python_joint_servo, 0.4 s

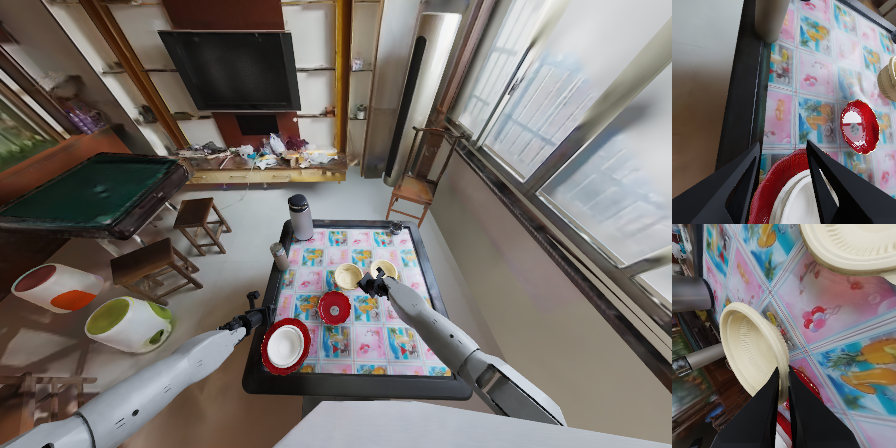R joints -12 -22 41 71 -109 -18 -28, 549 -58 103, 41 46 -79, -52 -59 -62, 10. L joints -4 59 -45 -89 83 6 -7, 420 356 124, 58 -26 -77, 2 -94 34, 55. Torso joints -65. Base. Camera 156 60 1010, 66 0 -75, 0 -100 0
right.servo_j([-0.208, -0.383, 0.707, 1.233, -1.897, -0.320, -0.495])
right.gripper.move(0.010)
left.servo_j([-0.067, 1.029, -0.787, -1.555, 1.443, 0.106, -0.126])
left.gripper.move(0.055)
torso.move(-0.065)
base.move(0.000, 0.000, 0.000)

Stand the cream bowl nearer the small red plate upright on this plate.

right.servo_j([-0.164, -0.387, 0.709, 1.284, -1.854, -0.327, -0.506])
right.gripper.move(0.000)
left.servo_j([-0.038, 0.964, -0.774, -1.514, 1.310, -0.009, -0.191])
left.gripper.move(0.070)
